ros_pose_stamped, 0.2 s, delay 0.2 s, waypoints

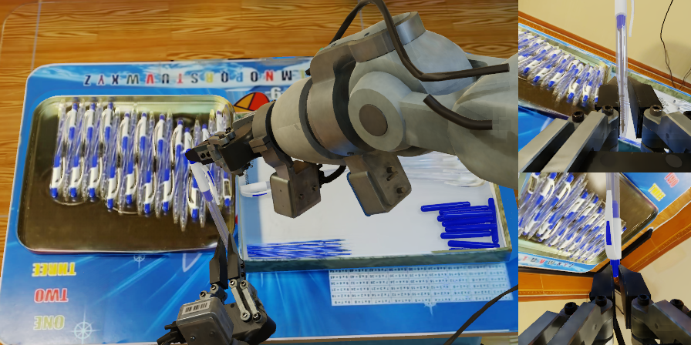R 557 45 172, 27 64 -72, -71 64 29, 6. L 491 13 96, 100 4 -7, 7 -91 40, 9. Camera 88 -18 916, 51 0 -86, -1 -100 0
right_pose: {position: {x: 0.5569, y: 0.0449, z: 0.1722}, orientation: {x: -0.331, y: 0.866, z: 0.269, w: 0.261}}
right_gripper: {position: 0.0062}
left_pose: {position: {x: 0.4907, y: 0.0133, z: 0.0962}, orientation: {x: 0.713, y: 0.167, z: 0.670, w: 0.126}}
left_gripper: {position: 0.0092}

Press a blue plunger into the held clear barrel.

right_pose: {position: {x: 0.5627, y: 0.0406, z: 0.1849}, orientation: {x: -0.326, y: 0.867, z: 0.272, w: 0.261}}
right_gripper: {position: 0.0183}
left_pose: {position: {x: 0.4915, y: 0.0148, z: 0.0970}, orientation: {x: 0.713, y: 0.165, z: 0.670, w: 0.125}}
left_gripper: {position: 0.0000}
